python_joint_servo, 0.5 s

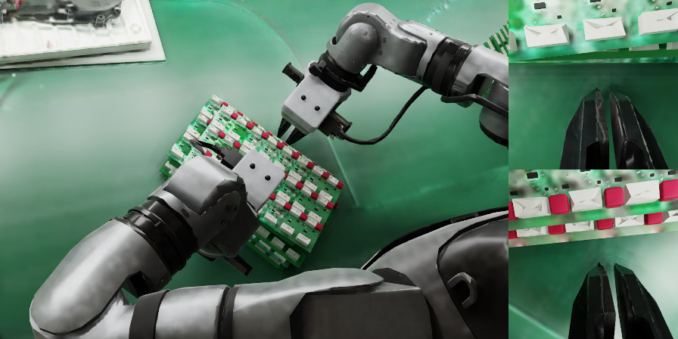R joints -69 -29 70 44 4 -14 70, 282 -56 17, -23 31 -92, 81 58 -1, 7. L joints -35 58 -45 -36 -79 72 28, 176 84 18, 20 -31 -93, -82 -58 2, 6. Camera -30 373 724, 33 -44 -84, -33 -88 33
right.servo_j([-1.198, -0.502, 1.218, 0.770, 0.076, -0.244, 1.227])
right.gripper.move(0.007)
left.servo_j([-0.604, 1.015, -0.794, -0.621, -1.385, 1.249, 0.492])
left.gripper.move(0.006)

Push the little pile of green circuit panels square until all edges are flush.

right.servo_j([-1.185, -0.472, 1.225, 0.828, 0.063, -0.279, 1.204])
right.gripper.move(0.006)
left.servo_j([-0.597, 1.001, -0.831, -0.585, -1.293, 1.213, 0.432])
